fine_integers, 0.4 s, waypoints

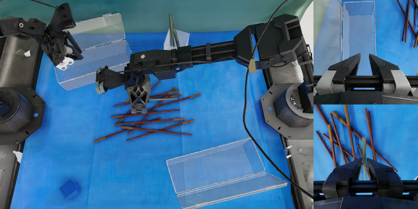R 37 46 68, 0 3 -100, 100 1 0, 5. L 168 237 141, 17 -53 -83, -95 -31 0, 18. Camera -316 4 798, 42 -2 -91, -2 -100 1
3669,4553,6824,-21953,-22240,-319,511,16794,23730,14100,21988,-15901,6678,1753

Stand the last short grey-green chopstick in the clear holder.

8044,2200,12048,-21883,-19585,-3599,0,15606,22424,13326,21895,-16347,5932,1750
